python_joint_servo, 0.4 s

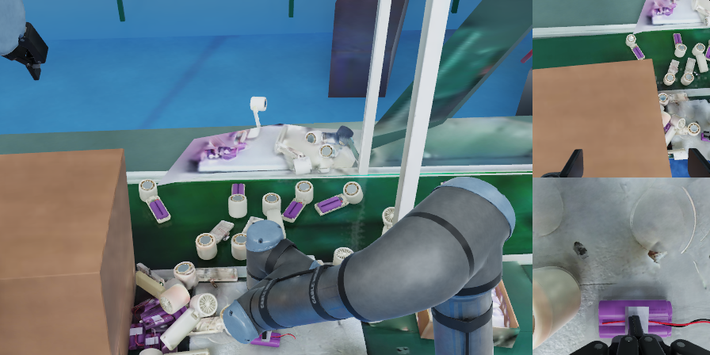R joints -45 -106 -121 -43 90 55, 436 -46 41, 0 0 -100, -18 -98 0, 0. L joints 71 -101 46 -61 -82 -16, 382 342 733, 46 -1 -89, -2 -100 0, 88. Camera -400 -29 1120, 80 -2 -60, -2 -100 0
right.servo_j([-0.793, -1.843, -2.118, -0.756, 1.571, 0.954])
right.gripper.move(0.000)
left.servo_j([1.241, -1.771, 0.804, -1.059, -1.425, -0.284])
left.gripper.move(0.088)

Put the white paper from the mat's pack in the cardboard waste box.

right.servo_j([-0.795, -1.835, -2.123, -0.759, 1.571, 0.953])
right.gripper.move(0.034)
